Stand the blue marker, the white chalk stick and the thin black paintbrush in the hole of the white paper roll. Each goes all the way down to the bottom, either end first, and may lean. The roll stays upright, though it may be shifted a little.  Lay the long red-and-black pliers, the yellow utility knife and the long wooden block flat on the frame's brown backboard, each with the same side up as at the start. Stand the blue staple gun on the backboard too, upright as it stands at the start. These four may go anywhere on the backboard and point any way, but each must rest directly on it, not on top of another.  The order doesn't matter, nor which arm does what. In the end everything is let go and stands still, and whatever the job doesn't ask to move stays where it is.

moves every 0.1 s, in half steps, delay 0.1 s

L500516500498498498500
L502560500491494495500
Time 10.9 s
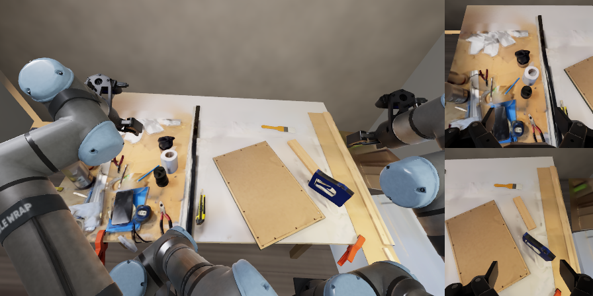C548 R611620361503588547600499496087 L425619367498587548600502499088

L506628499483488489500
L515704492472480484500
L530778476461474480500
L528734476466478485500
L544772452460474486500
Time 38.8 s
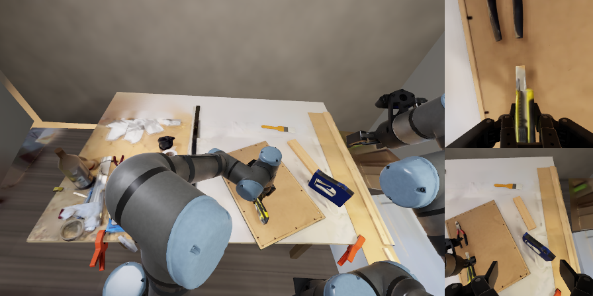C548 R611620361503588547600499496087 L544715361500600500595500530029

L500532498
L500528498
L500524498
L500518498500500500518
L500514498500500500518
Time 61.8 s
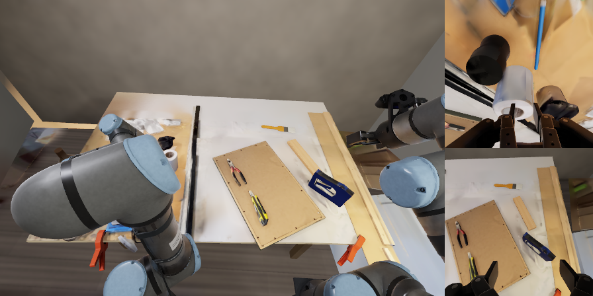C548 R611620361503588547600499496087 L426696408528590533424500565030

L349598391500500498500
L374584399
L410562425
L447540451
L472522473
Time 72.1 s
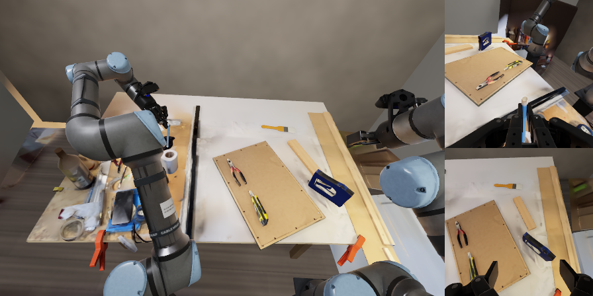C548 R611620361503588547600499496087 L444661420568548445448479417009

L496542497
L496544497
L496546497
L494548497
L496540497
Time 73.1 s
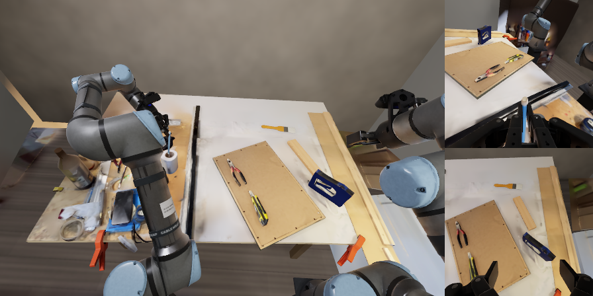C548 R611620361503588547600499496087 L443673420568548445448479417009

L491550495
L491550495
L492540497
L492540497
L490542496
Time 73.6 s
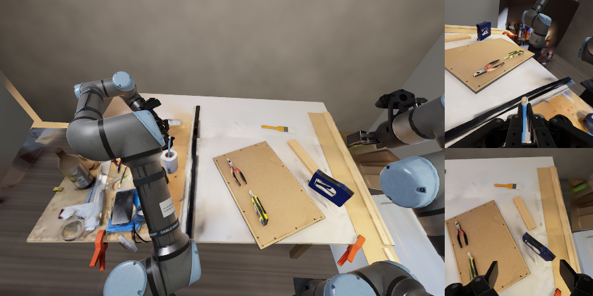C548 R611620361503588547600499496087 L442680419568548445448479417009

L491544495
L489546494
L489546494
L489546494
L489542494
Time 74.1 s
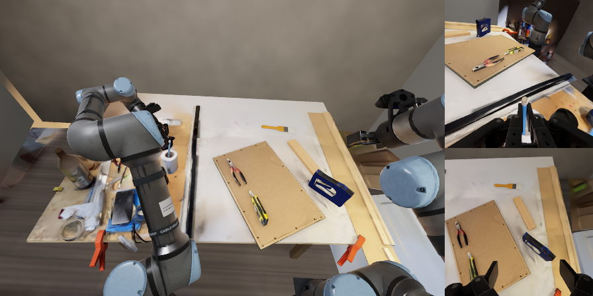C548 R611620361503588547600499496087 L441686418568548445448479417009

L490540496
L492532497
L492524497
L494520497
L494514497500500500521
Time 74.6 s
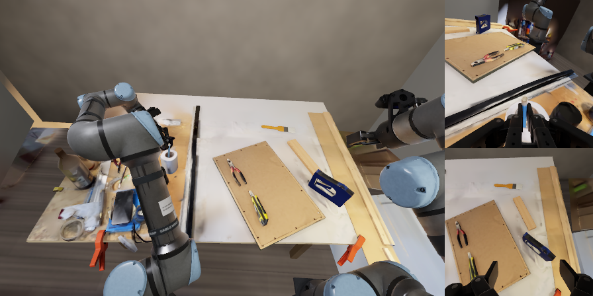C548 R611620361503588547600499496087 L440692418568548445448479417009

L496508497500500500521
L496506497500500500521
L498504500500500500521
L498502500500500500520
hold
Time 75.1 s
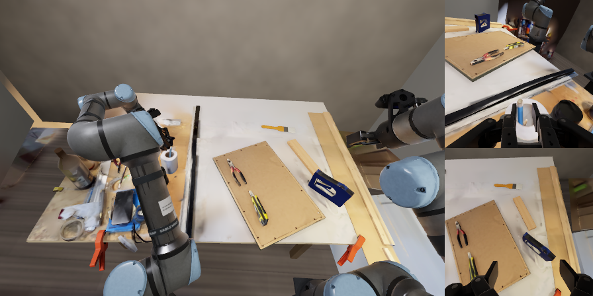C548 R611620361503588547600499496087 L439693418568548445448479417028

hold
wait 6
L496488501
L493478505
L489466508
L484460510
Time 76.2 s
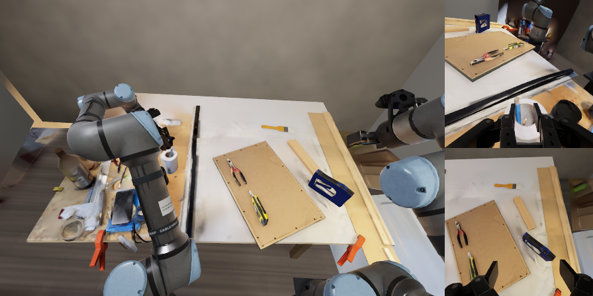C548 R611620361503588547600499496087 L439692418568548445448479417030

L484456512
L487464508
L491476507
L493486503
L498492502
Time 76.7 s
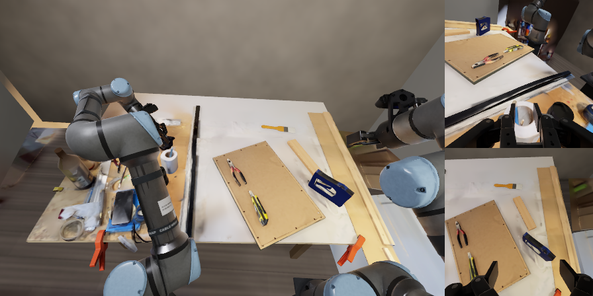C548 R611620361503588547600499496087 L437687419568548445448479417030

L498496502
hold
hold
hold
hold
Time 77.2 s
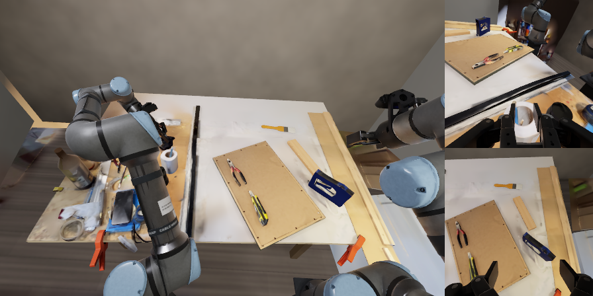C548 R611620361503588547600499496087 L436686419568548445448479417030

hold
L498502500
L490508496506502501500
L479518495514504500500
L465528490526508500500
L452536484536512502500
L436546480546516501500
L423556476556522503500
L412562470562526506500
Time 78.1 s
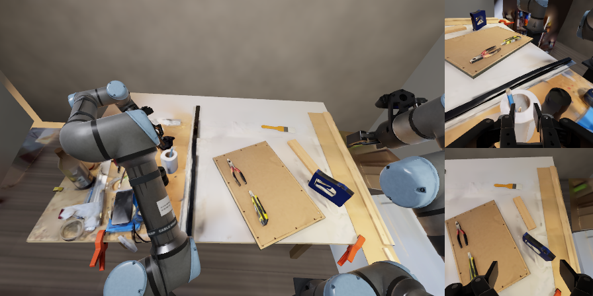C548 R611620361503588547600499496087 L431691418566556449444490418030

L402568465569530509500
L395570459573534513500
L388570452574538516500
L385568446574542520500
L384564439573546526500
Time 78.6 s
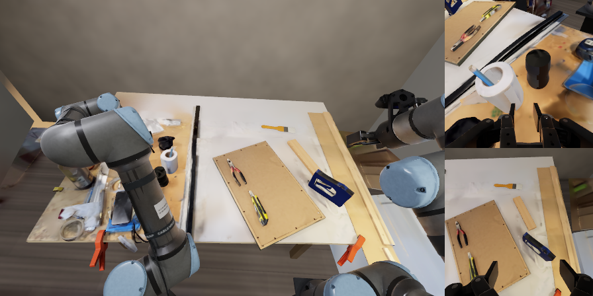C548 R611620361503588547600499496087 L416702413555574463431515429030

L385560433570548529500
L389554430568550533500
L394546425563550536500
L401538422557548539500
L409530419552546543500
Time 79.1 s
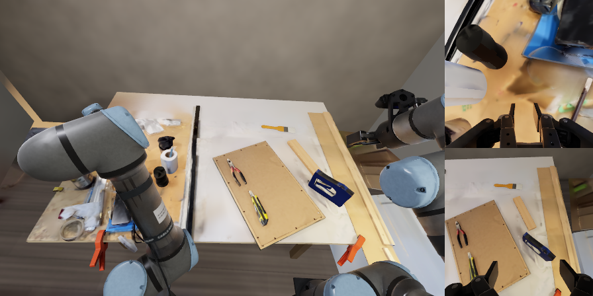C548 R611620361503588547600499496087 L399711403536592482414525456030

L418522418546544544500
L427516420538542542500
L439510424532538539500
L448504429527532537500
L459500437521528532500
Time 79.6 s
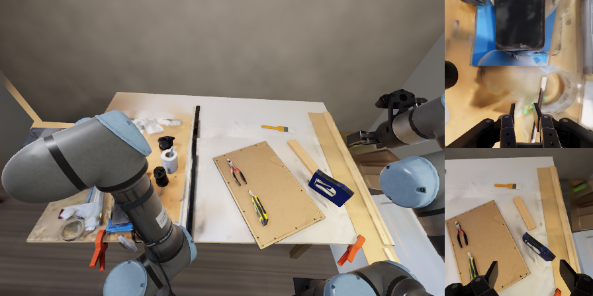C548 R611620361503588547600499496087 L386715392513599499402513482030

L470498449516522527500
L480498462511516520500
L488498476506510513500
L494498485503506507500
L497498491
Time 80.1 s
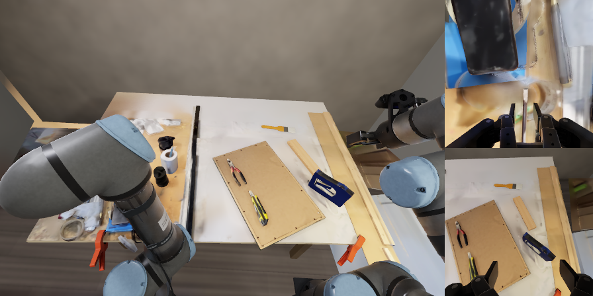C548 R611620361503588547600499496087 L382715385501600506400501493030

L499498496
hold
hold
hold
hold
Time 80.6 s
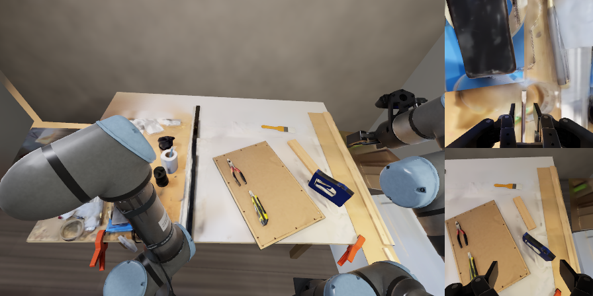C548 R611620361503588547600499496087 L381715384500600506400500495030

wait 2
L502512500
L500524502
L500536502
L500546502
L500550502
L502546502
L502538500
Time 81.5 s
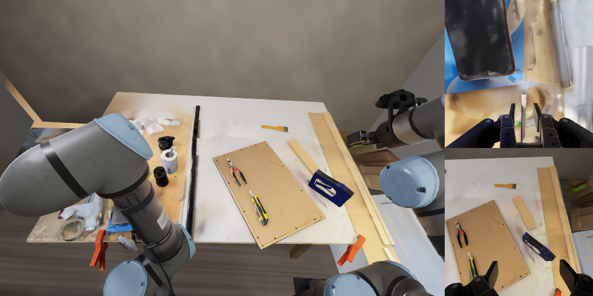C548 R611620361503588547600499496087 L381719384500600506400500494030

L502530500
L502522500
L502516500
L502512500500502500470
L502508500500502500470
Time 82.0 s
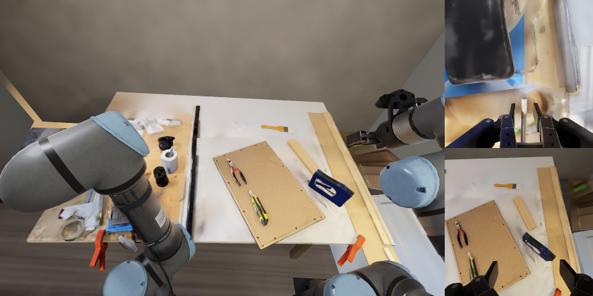C548 R611620361503588547600499496087 L381723384500600506400500494030

L502506500500502500470
L502504500
L502504500500500500477
L502504500500500500491
L502504500500500500493
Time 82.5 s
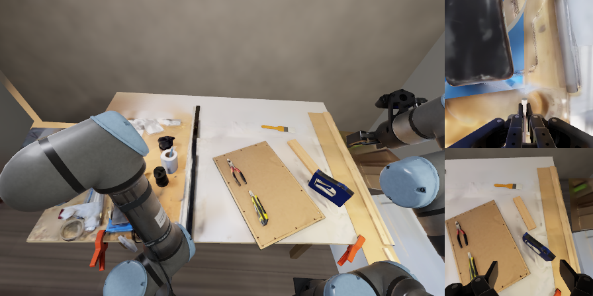C548 R611620361503588547600499496087 L381724384499600507400500495008

L502504500500500500493
L502502498500500500493
L502502498
L502502498
L502502498
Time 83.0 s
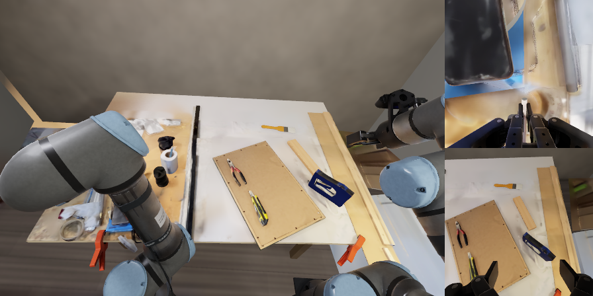C548 R611620361503588547600499496087 L381724384499600507400499495008

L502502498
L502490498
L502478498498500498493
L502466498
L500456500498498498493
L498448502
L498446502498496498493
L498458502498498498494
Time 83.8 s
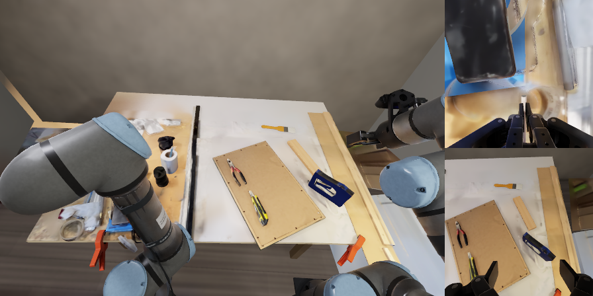C548 R611620361503588547600499496087 L381720384500600506400501495004

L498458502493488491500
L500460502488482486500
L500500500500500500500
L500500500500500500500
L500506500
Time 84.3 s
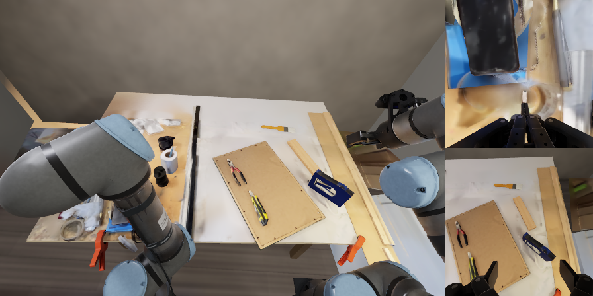C548 R611620361503588547600499496087 L382715384504600503400504491000

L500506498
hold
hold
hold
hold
